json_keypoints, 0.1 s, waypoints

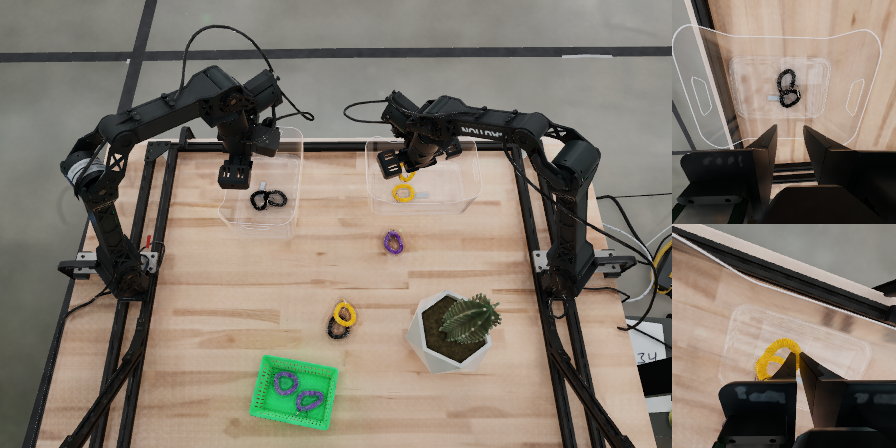R 284 -167 58, 18 5 -98, 33 -94 1, 4. L 232 213 153, -2 2 -100, -100 4 2, 29. Camera -298 -3 1024, 41 2 -91, 0 -100 -2
{"right": {"points": [263.0, -172.4, 176.1, 280.4, -155.5, 58.0, 288.2, -177.7, 58.3]}, "left": {"points": [234.4, 211.5, 273.0, 207.4, 214.3, 153.6, 256.6, 212.3, 152.6]}}

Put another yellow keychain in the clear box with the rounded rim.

{"right": {"points": [267.4, -178.4, 162.2, 283.5, -159.7, 44.4, 290.9, -178.2, 44.1]}, "left": {"points": [233.8, 212.1, 272.8, 206.7, 214.5, 153.3, 256.5, 212.9, 152.4]}}
